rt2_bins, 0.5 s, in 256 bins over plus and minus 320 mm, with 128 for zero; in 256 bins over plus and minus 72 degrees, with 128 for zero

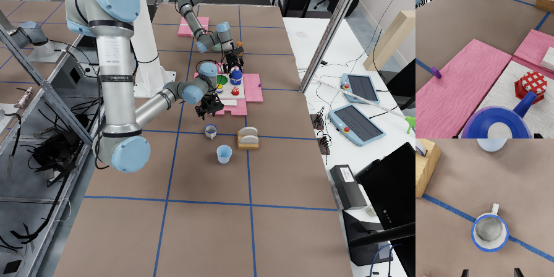R 371 -365 113, 0 0 -100, -90 -44 0, 58. L 542 31 70, 34 -48 -81, -81 -59 0, 88. Camera 401 -1120 1004, -2 56 -83, 100 4 0

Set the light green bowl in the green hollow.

0 128 128 128 128 128 128 85 108 162 149 138 133 132 117
